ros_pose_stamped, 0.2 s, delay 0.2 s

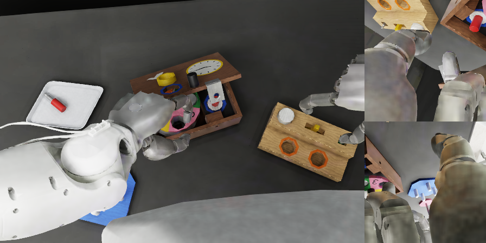R 363 -235 210, -11 13 -99, -77 -64 0, 61, tips -55 -63 199, -54 -134 198, -22 -77 97, -3 -81 91, 17 -86 82. L 390 10 164, -6 -50 -87, 99 -12 0, 20, tips -41 87 192, -40 114 193, -17 81 98, 1 83 91, 21 85 83. Camera 196 38 899, 27 -3 -96, -10 -99 0
right_pose: {position: {x: 0.3633, y: -0.2348, z: 0.2104}, orientation: {x: -0.903, y: 0.421, z: 0.076, w: 0.036}}
right_gripper: {position: 0.0606}
right_thumb: {thumb_x: -0.0547, thumb_y: -0.0628, thumb_z: 0.1993}
right_index: {index_x: -0.0536, index_y: -0.1344, index_z: 0.1984}
right_middle: {middle_x: -0.0220, middle_y: -0.0770, middle_z: 0.0966}
right_ring: {ring_x: -0.0027, ring_y: -0.0808, ring_z: 0.0915}
right_little: {little_x: 0.0170, little_y: -0.0862, little_z: 0.0825}
left_pose: {position: {x: 0.3898, y: 0.0100, z: 0.1636}, orientation: {x: 0.724, y: 0.640, z: -0.194, w: 0.172}}
left_gripper: {position: 0.0199}
left_thumb: {thumb_x: -0.0411, thumb_y: 0.0871, thumb_z: 0.1925}
left_index: {index_x: -0.0400, index_y: 0.1142, index_z: 0.1928}
left_middle: {middle_x: -0.0175, middle_y: 0.0806, middle_z: 0.0982}
left_ring: {ring_x: 0.0010, ring_y: 0.0826, ring_z: 0.0913}
left_little: {little_x: 0.0213, little_y: 0.0849, little_z: 0.0834}

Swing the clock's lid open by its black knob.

right_pose: {position: {x: 0.3634, y: -0.2348, z: 0.2104}, orientation: {x: -0.903, y: 0.421, z: 0.076, w: 0.036}}
right_gripper: {position: 0.0596}
right_index: {index_x: -0.0537, index_y: -0.1346, index_z: 0.1984}
left_pose: {position: {x: 0.3891, y: 0.0108, z: 0.1420}, orientation: {x: 0.721, y: 0.642, z: -0.194, w: 0.173}}
left_gripper: {position: 0.0197}
left_thumb: {thumb_x: -0.0416, thumb_y: 0.0862, thumb_z: 0.1929}
